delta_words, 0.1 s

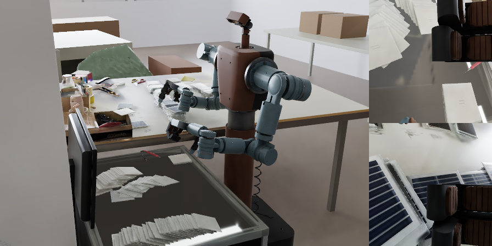R -116 682 2260, -53 83 -17, -16 -29 -94, 145, tips -79 -43 124, -125 -204 91, -100 -217 86, -14 -81 62, 5 -92 52. L -12 729 1690, -23 95 -21, -70 -1 72, 135, tips -80 51 120, -113 202 95, -87 213 92, -12 82 61, 8 92 53. Camera 838, 0 34 94, 100 0 0

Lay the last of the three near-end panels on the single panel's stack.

R tipaway 0 close 1m500500500l500500500 L right 4 up 7 near 13 tipaway 0 open 4t500500500r500500500l500500500
